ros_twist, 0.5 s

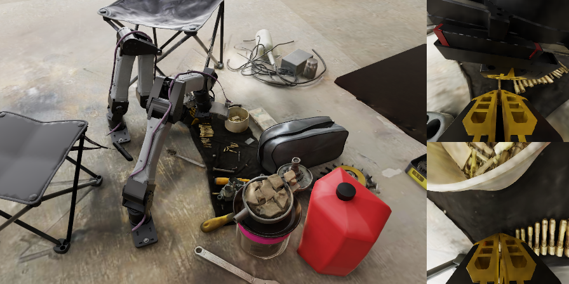R 358 142 13, 20 11 -97, -50 -84 -20, 2. L 321 167 11, 78 -46 -42, -51 -86 1, 6. Camera 2 -897 967, 24 67 -70, 94 -34 0

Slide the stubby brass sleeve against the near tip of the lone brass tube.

right_twist: {linear: {x: 0.000, y: 0.000, z: 0.000}, angular: {x: 0.00, y: 0.00, z: 0.00}}
right_gripper: {position: 0.000}
left_twist: {linear: {x: 0.000, y: -0.001, z: 0.000}, angular: {x: 0.00, y: 0.00, z: 0.00}}
left_gripper: {position: 0.000}
